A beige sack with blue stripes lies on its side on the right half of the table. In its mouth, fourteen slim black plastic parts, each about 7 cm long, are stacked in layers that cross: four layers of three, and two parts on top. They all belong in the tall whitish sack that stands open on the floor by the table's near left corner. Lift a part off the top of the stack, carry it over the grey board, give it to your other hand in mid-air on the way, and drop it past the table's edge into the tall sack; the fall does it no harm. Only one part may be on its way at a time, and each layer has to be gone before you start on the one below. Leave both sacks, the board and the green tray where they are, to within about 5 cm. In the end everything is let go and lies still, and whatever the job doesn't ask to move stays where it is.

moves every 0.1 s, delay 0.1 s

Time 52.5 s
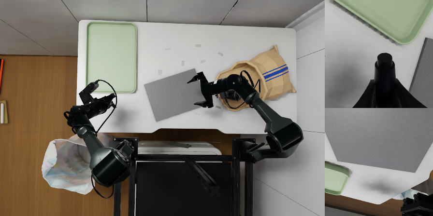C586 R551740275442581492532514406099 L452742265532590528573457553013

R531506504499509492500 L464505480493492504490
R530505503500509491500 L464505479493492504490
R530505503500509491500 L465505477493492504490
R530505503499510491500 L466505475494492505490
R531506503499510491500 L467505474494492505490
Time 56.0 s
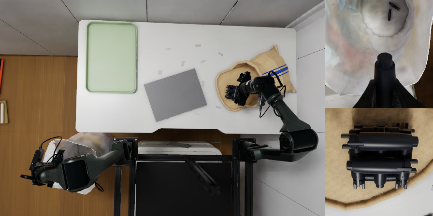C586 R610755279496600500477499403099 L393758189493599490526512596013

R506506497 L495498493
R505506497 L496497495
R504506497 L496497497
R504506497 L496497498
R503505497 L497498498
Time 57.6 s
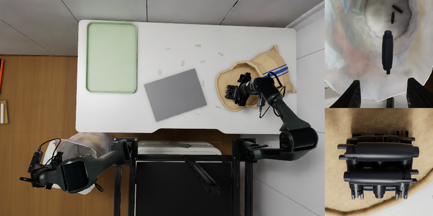C586 R612758278497600499477498403099 L391758187491599489526513596042

R499512501
R499510501
R499508501
R499508501
R499508500
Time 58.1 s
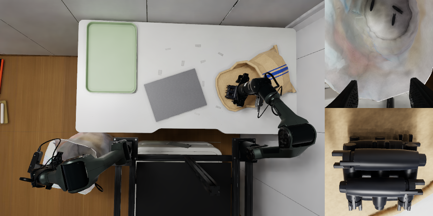C586 R612763278497600499478498403099 L391757187490599489526513596044

R499507500
R499504500
hold
hold
hold
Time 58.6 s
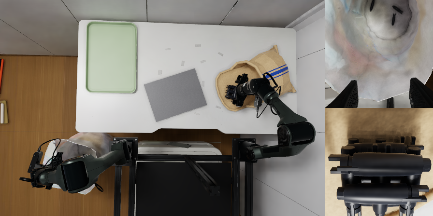C586 R612764278497600499478499403099 L391758187490599489526513596044

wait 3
R499500500500499501460 L502498508
R499500500500499501460 L504497515
R499500500500500500460 L507495527501501499500
R500500500500501500460 L509494536502502498500
R500500500500501500460 L512494541503503497500
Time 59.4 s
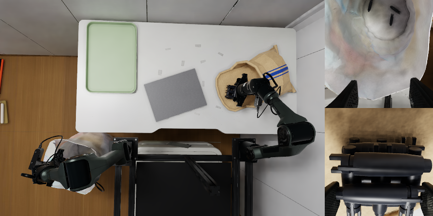C586 R612764278497600499479499402071 L392756192489599489528513595044

R500500500500501500460 L514494543504504496500
R500496500 L517494544505505495500
R500492500 L517493544506505494500
R499483500 L519493544507506493500
R498474500 L520493543507507493500
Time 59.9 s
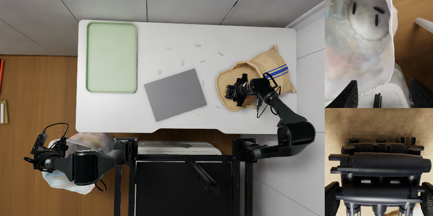C586 R612764278497600499479498402071 L397753208492600495537508593044

R492467501501499501490 L521493543507508493500
R487466502501498502490 L523493543507508493500
R480470501502497503490 L524493542507508493500
R475474500502496505490 L525493541508509493500
R471478500502495507490 L527492540508509492500
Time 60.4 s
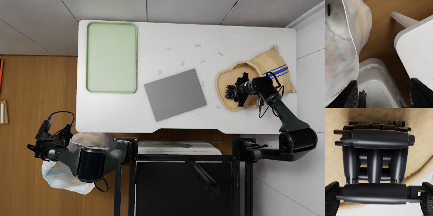C586 R608755277495600498481498402071 L404750224499600504547497588044

R469481500502494508490 L528492540507509492500
R467483500503492509490 L530492539507509492500
R466485500504491510490 L531491538507509493500
R466485500504490511490 L533491536507509493500
R466485501504490511490 L534491535507509492500
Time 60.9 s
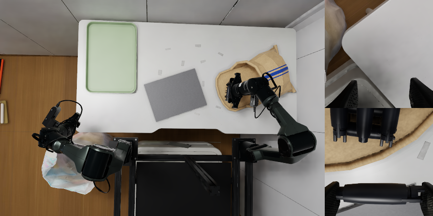C586 R596751276485599498490497401071 L414746239507599512557486581044

R466485503505490511490 L535491534507509492500
R465484504506491511490 L536490533507509492500
R465484504506491511490 L538490531507509492500
R465484503505491511490 L539490530507509492500
R465485503505491511490 L541490528507510492500
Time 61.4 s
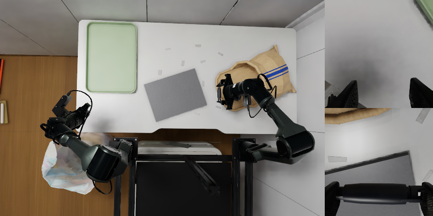C586 R583749274472596497503498400071 L427742252516597520565475571044

R464486503505490511490 L542490526507510492500
R464487503505490511490 L543490524507510492500
R465488503505491511490 L543490523507509492500
R465488502504491511490 L544490521506509492500
R465488502504491511490 L545490519506510492500
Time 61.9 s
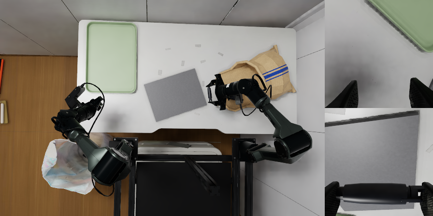C586 R569745274458591497516504401071 L444738262527593526572463558044

R464488502504491511490 L546489517506510492500
R464488502504491511490 L547489516506509492500
R464488502504491511490 L547489514507509492500
R465487502504490511490 L548490512506509492500
R465487501505490511490 L548490511506509492500
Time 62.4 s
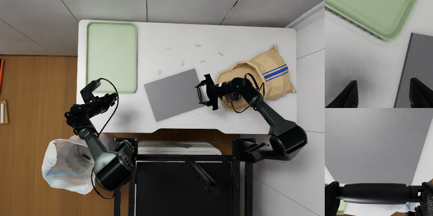C586 R556743273447584493527510404071 L461735268538588530576452545044

R465487501505491511490 L547490510506509493500
R465487501504491511490 L546490509507509493500
R464487501504491511490 L545490508507508493500
R464487501504491511490 L546490507507508493500
R465486499503490511490 L546489506506508493500
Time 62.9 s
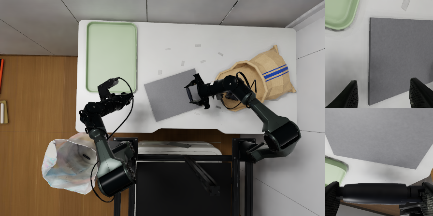C586 R544741273438578490536517408071 L478732270548582531577444531044

R465486498503490511490 L546490505506507494500
R465486496503490511490 L545490504505506494500
R465486496503491510490 L545490502503504495500
R465485496502492509490 L545490501503503495500
R465485496502493507490 L545494502502501496500
